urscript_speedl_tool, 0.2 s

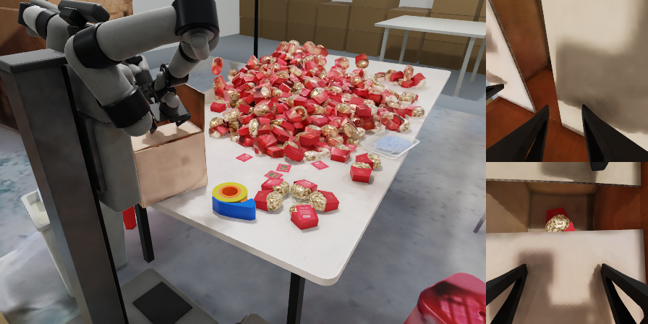R -255 475 1073, -31 84 44, 81 -1 59, 89. L -308 469 1212, 37 87 -32, -45 47 76, 39. Camera 705, 0 49 87, 100 0 0

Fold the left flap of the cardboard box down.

speedl(in_tool([0.028, 0.012, -0.036, 0.01, -0.13, 0.00]), a=5) # right
rq_move(0) # right
speedl(in_tool([-0.008, -0.010, -0.052, 0.00, -0.02, 0.00]), a=5) # left
rq_move(139) # left
